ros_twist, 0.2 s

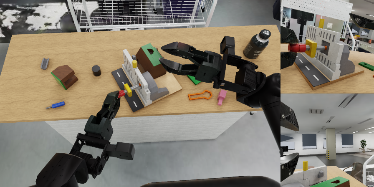R 524 -32 311, 35 94 3, -2 4 -100, 52. L 461 117 176, 91 -35 -21, -27 -13 -95, 18. Camera 136 55 827, 45 -2 -89, -5 -100 0

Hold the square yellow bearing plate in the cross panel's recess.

right_twist: {linear: {x: 0.000, y: 0.000, z: 0.000}, angular: {x: 0.00, y: 0.00, z: 0.00}}
right_gripper: {position: 0.052}
left_twist: {linear: {x: 0.011, y: -0.020, z: 0.000}, angular: {x: 0.00, y: 0.00, z: 0.00}}
left_gripper: {position: 0.000}
